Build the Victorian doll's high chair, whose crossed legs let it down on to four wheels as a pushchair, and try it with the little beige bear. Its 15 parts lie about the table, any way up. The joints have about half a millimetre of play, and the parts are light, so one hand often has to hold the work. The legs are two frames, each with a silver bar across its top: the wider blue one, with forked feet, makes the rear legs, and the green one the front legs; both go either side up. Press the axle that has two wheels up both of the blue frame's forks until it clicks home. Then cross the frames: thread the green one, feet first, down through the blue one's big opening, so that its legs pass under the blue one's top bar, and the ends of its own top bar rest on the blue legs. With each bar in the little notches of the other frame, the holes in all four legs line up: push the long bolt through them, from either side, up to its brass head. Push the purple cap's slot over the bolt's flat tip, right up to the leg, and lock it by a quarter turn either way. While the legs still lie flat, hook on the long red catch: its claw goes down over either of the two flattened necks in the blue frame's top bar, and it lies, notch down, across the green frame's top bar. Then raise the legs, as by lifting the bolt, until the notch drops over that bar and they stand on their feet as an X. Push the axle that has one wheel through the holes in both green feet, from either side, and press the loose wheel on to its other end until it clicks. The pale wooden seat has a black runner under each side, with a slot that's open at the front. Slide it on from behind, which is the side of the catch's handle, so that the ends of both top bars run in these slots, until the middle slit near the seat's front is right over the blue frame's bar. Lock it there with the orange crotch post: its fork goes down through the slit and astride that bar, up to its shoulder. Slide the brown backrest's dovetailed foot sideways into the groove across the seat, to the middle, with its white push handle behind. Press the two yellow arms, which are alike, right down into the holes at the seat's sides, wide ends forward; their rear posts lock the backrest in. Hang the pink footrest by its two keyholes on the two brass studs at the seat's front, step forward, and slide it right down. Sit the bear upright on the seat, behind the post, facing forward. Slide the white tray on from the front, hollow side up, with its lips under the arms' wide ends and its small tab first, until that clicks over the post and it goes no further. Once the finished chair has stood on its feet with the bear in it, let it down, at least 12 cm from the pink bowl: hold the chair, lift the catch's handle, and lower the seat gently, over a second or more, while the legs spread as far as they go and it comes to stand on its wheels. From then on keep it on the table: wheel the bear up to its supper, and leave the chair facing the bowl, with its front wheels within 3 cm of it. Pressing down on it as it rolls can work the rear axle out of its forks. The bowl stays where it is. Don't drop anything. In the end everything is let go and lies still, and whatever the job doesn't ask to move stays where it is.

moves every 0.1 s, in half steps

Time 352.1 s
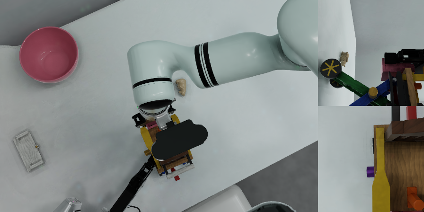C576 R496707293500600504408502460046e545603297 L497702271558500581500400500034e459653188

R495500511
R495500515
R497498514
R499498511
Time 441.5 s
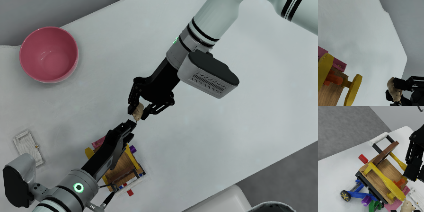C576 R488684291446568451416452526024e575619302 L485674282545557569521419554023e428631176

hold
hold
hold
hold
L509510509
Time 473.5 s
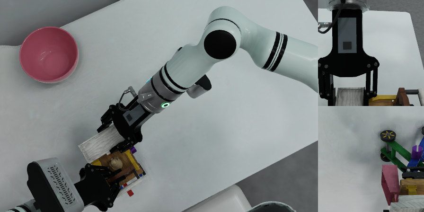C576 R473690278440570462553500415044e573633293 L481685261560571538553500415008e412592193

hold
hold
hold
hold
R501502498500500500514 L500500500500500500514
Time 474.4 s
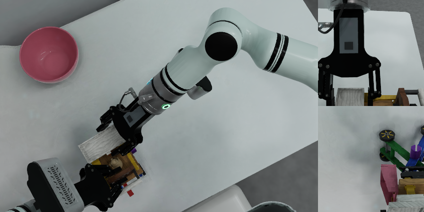C576 R473690278440570462553500415052e574633293 L481685261560571538553500415016e412591193

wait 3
R512488508 L490488493
R522476514 L478474486
R538466522502498505468 L464462477505506503508
R548464524506496510468 L458456472512512504508
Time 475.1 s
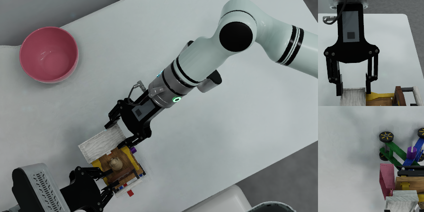C576 R478685281439569462554503416033e580632294 L476679258561570538549504413020e412588187

R563474521510498516479 L457460469516514504506
R569482510513496522500 L456466471519516503500
R560494506512498517500 L467478477514512503500
R553494498512498520500 L467480477518512505500
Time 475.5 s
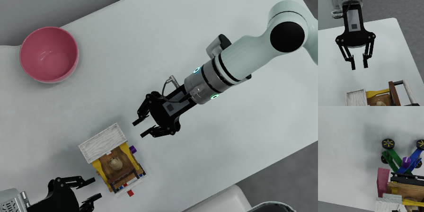C576 R489682283432565466556515418021e594634290 L470672254563566540540516410023e413586178

R555490490518494527500 L466474474524518506500
R552496477518496527500 L464480473526518506500
R539496468519500528500 L470484476526520506500
R517496453519500528500 L476494477526518506500
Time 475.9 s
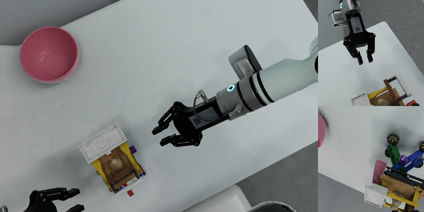C576 R499681278420553473553542426021e610640272 L463667249566561543522539411023e415588169

R505500446520500526500 L482498482529518506500
R487502437520498526500 L491506482527518505500
R475504434520500523500 L494510486525516504500
R480500452512502515500 L498510490516510504500
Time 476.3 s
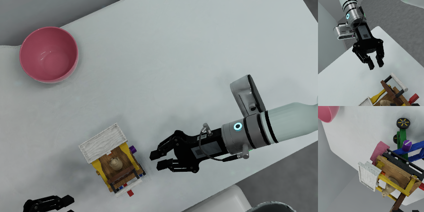C576 R497681266412543479546561435021e613645253 L461668246569556545508556418023e417594165

R477502452511502514500 L501514494514508503500
R468508448516502517500 L505518496521512504500
R464508439512500517500 L503520495519512503500
R480502469504502509500 L509528496522512505500
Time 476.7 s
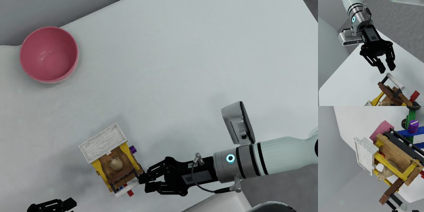C576 R491682256408536482539572442020e612647241 L462670245571553546501566425023e417599164

R495500493 L514536498529514508500
L523548498529516508500
L526552502530516506500
L531558505530514506500
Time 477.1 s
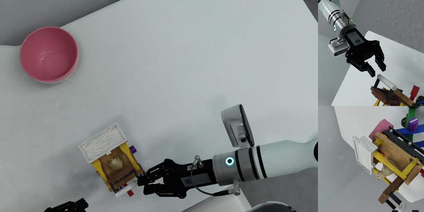C576 R491682255408535483538572441020e611647240 L465680245574546549485582445023e421612164

L538564506530514506500
L526540502517508502500
L525538504514506503500
L526544506520508506500
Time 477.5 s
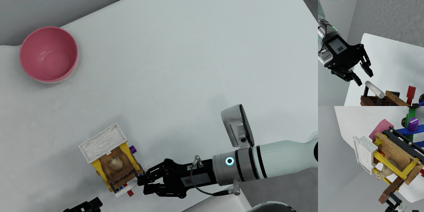C576 R491682255408535483538572441020e611647240 L470690247575542551477589461023e425622166

L530548506518508505500
L521528504509504500500
L516522504509504500500
L516524504510504503500
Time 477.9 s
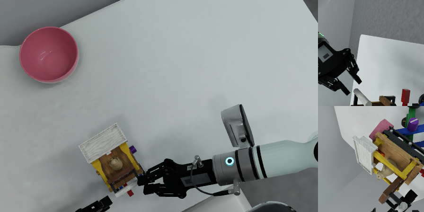C576 R491682255408535483538572441020e611647240 L474696247576539552474592470023e429629168

L518524505508504502500
L514520503508504502500
L512518499506502501500
L512514499504502500500
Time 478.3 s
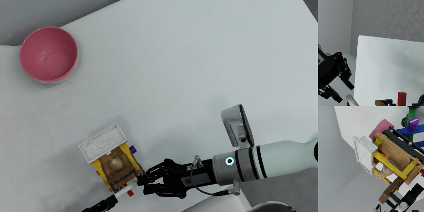C576 R491682255408535483538572441020e611647240 L476699248576537553471593476023e431633170

L511514501504502500500
L511514501504502500500
L511512501504502500500
L507508499
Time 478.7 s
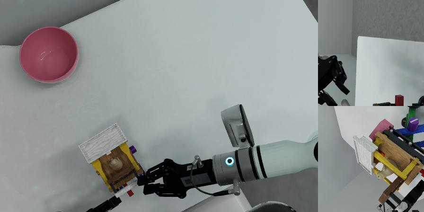C576 R491682255408535483538572441020e611647240 L477702248577536553471593479023e432635172

L504504500
hold
hold
R485504499 L516508508501500498495
R472508497498502499500 L528514516501500498495
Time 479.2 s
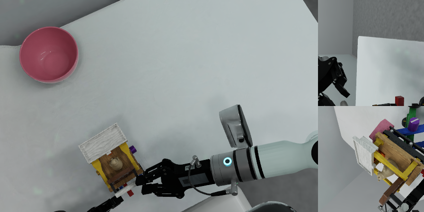C576 R489683255408535484538571441020e610648240 L479703250577536553471593480021e433636172

R479506496 L524510514
R484506496 L520508513
R483510498 L521510511
R484506496 L521508508
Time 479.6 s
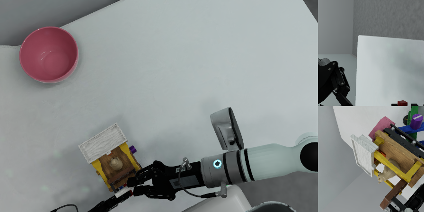C576 R485684255408535484538571440020e607650240 L483705252577535553471594480019e435638174

R486504497 L516506508
R487504498e500500518 L514506507
R487506498e501500521 L516506508
R490508497 L512502504
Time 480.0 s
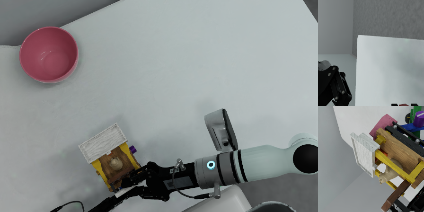C576 R483685254408535484537571440020e606650242 L485706254577535553471593479019e435639175

R487506498 L506500501
R487504498
R494502499
Re504498509
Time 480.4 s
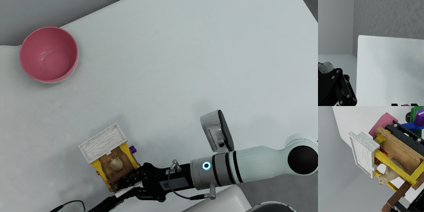C576 R481685254408535484537571440020e605651243 L485705254577535553471594480019e435639175

R500502500500500500480e506498510
R500502500500500500480
R500502500500500500490
R502502501500500500491
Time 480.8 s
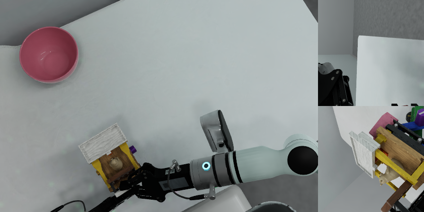C576 R481685254408535484537571440009e605651244 L485706254577535553471594480019e435639175

R502502501500500500491
R500502500500500500491
hold
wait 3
L500494500496500495500
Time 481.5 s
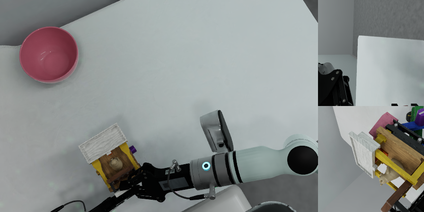C576 R481685254408535484537571440010e605651244 L486706254577535553472594479019e435639175

L500490500490500493500
L499486502488500492500
L497484501488500492500
L497482501489500490500
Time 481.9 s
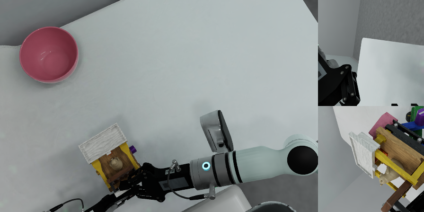C576 R481686254408535484537571440010e605651244 L486703254579535550478593471019e434638177

Re508496515 L497484501490500493500
Re508496515 L497492501495500497500
R498492499 L497496501
R497494501 L499500502
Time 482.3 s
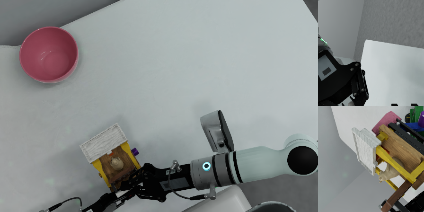C576 R481686254408535484538571441010e606650246 L486702254580534549480592467019e433637177

R497498501 L499502502
R499504502 L496504503
R499506502 L498506504
R498508504 L500506504
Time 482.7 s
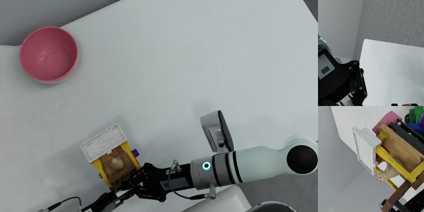C576 R481687254408535484538571440010e606650246 L485703254580535549480592467019e433637178

R496508503 L501506503
R496508503 L499508502
R498508504e503498520 L500508504
R498508504e503496520 L500512504504500502500
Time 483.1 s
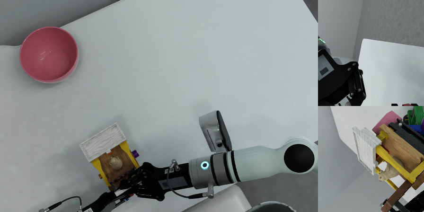C576 R481689254408535484537571440010e606650247 L485705254580535549479592468019e433638180

R498512504 L500514504507500504500
R498512504 L496512500505500503505
R498510504 L490506497502500501505
R498508504 L482502495
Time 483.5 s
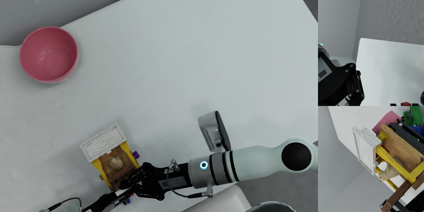C576 R481691254408535484538571440010e605650248 L484707254580535549478593471023e434640181

R497510505 L480500494
R497510505 L477500493
R497510505e501498516 L473500491
R497512505e501498516 L470496489
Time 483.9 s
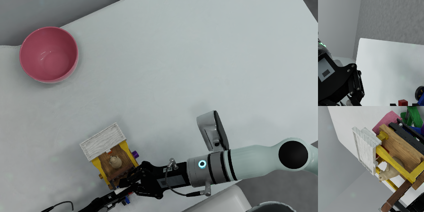C576 R480693255408535484537571440010e605651249 L480707252580535549478593471023e434639182

R500516504 L472490488
R500516504 L475490487
R497514505 L477492488
R498508504 L483496494
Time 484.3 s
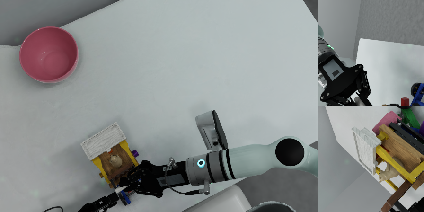C576 R480696256408535484537571440010e604651249 L476706249580535549478593471023e432638182

R498510504 L487494495
R498512504 L488494496
R498514504e498500513 L490496497
R498512504e499498515 L496498500
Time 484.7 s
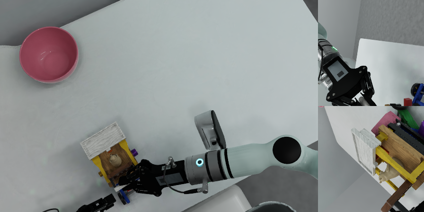C576 R479698257408535484537571440010e603652249 L474705248580535549478593471023e432637182

R499512502 L496498500
R501512503 L497498501
R501510503 L497500501
R501508503
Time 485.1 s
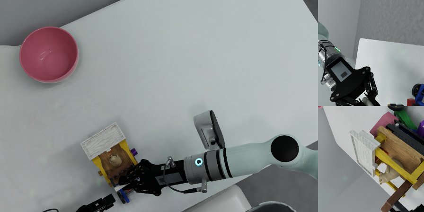C576 R479699257408534484537571440010e602652250 L474705248580535549478593471023e432637182

R501508503
R501508503
R502508501e504496513
R503508499e504496513
